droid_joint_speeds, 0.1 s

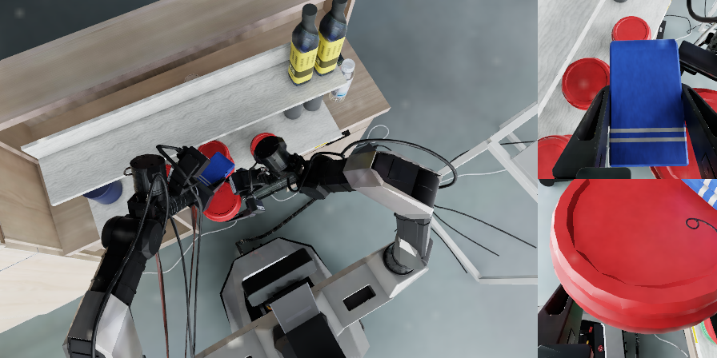R joints 38 107 -59 -20 37 -26, 306 18 319, 13 91 -40, 99 -15 -1, 75. L joints -36 108 -97 27 -21 25, 361 16 391, 30 -72 -62, -93 -38 -1, 49. Camera 99 14 1117, 25 -14 -96, -48 -88 0

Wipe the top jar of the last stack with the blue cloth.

[0.00, 0.00, 0.00, 0.00, 0.00, 0.00, 0.46, -0.19, -0.47, 0.78, -0.37, 0.19, -0.11, 0.70]
